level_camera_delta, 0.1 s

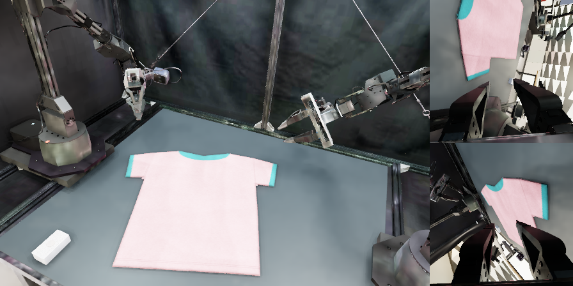R 201 461 705, -83 54 12, 46 79 -41, 34. L -223 456 797, 30 55 -78, 15 -84 -53, 38. Camera 588, 1 57 82, 100 -2 0

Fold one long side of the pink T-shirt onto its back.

R487489491500500500499 L498507492501504498499
